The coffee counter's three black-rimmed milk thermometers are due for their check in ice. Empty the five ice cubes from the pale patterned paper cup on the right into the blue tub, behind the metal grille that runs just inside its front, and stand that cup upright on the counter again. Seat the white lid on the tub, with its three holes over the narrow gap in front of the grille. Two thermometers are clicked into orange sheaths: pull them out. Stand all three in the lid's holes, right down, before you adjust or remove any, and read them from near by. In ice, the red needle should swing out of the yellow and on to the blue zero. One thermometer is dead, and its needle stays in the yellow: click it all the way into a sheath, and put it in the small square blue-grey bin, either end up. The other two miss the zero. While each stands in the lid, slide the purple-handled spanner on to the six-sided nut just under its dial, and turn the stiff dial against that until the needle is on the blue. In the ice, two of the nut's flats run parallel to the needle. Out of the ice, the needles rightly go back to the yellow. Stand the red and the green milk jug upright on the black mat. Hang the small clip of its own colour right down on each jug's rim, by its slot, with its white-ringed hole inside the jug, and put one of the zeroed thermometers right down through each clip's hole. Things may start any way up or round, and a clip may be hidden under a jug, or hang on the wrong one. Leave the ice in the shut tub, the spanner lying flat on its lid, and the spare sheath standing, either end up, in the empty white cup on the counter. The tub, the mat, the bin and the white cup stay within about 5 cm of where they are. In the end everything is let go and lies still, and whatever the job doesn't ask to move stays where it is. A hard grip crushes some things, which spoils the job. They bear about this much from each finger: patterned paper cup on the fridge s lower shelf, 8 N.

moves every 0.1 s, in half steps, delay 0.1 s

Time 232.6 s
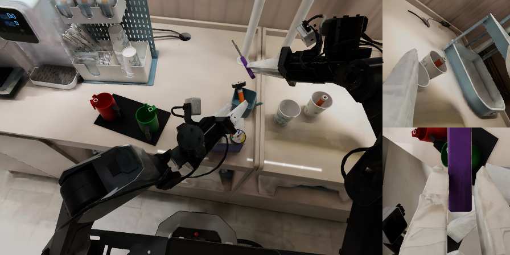C563 R539608346424548544559579516016 L532625328568501573549425455061

L485526492511516531500
L485526492511516529500
L485528492511518529500
L481530492511520529500
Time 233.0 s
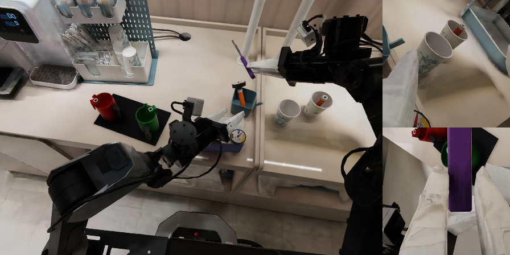C563 R539608346424548544559579516016 L530631325577510563556442441061

R499492472503500494490 L481526496509518525500
R496486442507498489490 L482522498508514521500
R493474430509496489490 L486518498508512517500
R492480428511496489490 L485520496508514515500
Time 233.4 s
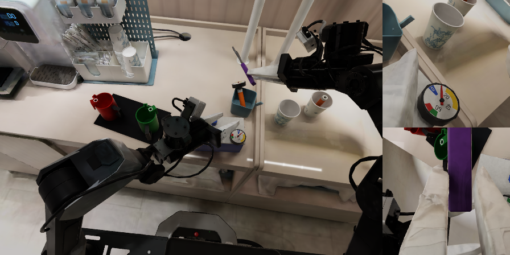C563 R538607338426551544563575518016 L528636324582519554556456430061

R494498426510496485490 L483520496510516517500
R494510422508494483490 L482522498510516517500
R492514426510494483490 L484520500508516515500
R495524430512494481490 L482522500507516513500
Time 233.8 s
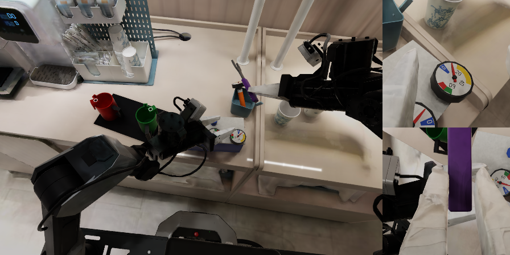C563 R538608325432556547571565526016 L526640322586526544551467420061

R494532428510494479490 L482522500509518513500
R497542434510494481490 L482522500509518511500
R498550442512494481490 L482522502507518511500
R500558446510496479490 L482522502509518511500
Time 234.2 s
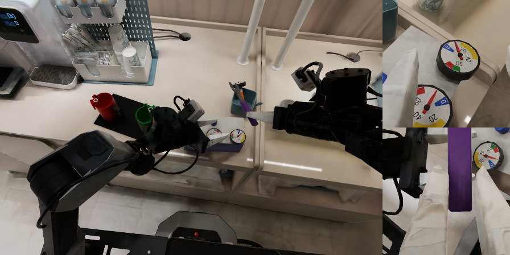C563 R537616313439562549579552533016 L523644321590530533540477411061

R498536464505496487490 L487516505505508508500
R497538470507494489490 L487516505505510506500
R499550472512496485490 L486518501509518505500
R502566460510494481490 L479524506509518507500
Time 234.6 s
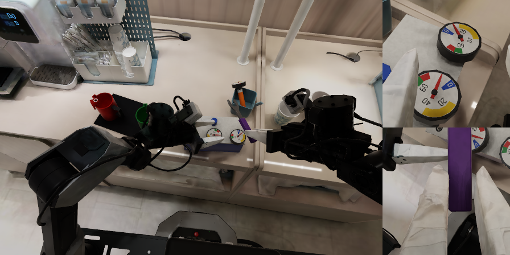C563 R538626306445566552584540537016 L520646320592532524530485406061

R499542472505496487490 L485520506503510506500
R499542476507496489490 L487516507504512504500
R500552478512496485490 L484516504508520503500
R502570466508496481490 L479522508508518503500
